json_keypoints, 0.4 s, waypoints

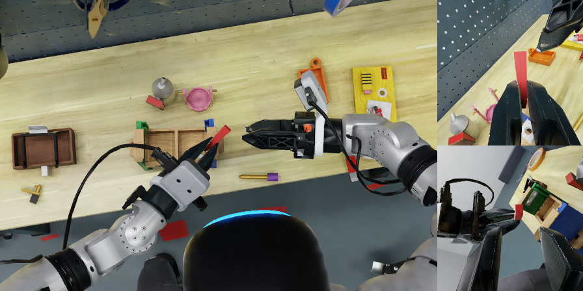R 259 -33 170, 16 98 -15, 49 -20 -85, 33. L 250 29 158, 69 -68 -27, -73 -63 -27, 7. Camera 103 32 1029, 17 -2 -99, -11 -99 0
{"right": {"points": [240.0, -150.5, 187.8, 245.9, -27.9, 192.7, 271.5, -38.6, 147.9]}, "left": {"points": [167.3, 110.1, 189.5, 239.6, 20.2, 153.8, 259.5, 37.5, 161.2]}}

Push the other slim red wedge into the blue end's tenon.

{"right": {"points": [240.7, -147.7, 187.6, 248.9, -26.1, 188.5, 269.8, -34.9, 152.0]}, "left": {"points": [167.3, 110.0, 189.5, 242.3, 22.4, 154.9, 256.8, 35.0, 160.3]}}
